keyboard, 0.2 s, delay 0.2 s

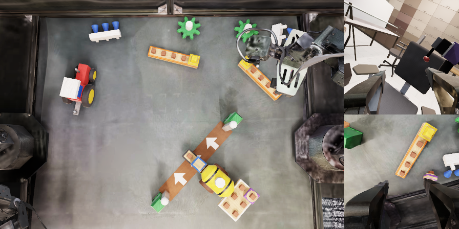R 269 710 191, -1 100 -1, 31 2 95, 52. L -274 656 -329, 51 -15 -85, -78 -51 -37, 64. Camera 861, 0 99 12, 100 1 0

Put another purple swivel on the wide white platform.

R> d19 f18 w13 e4 z2
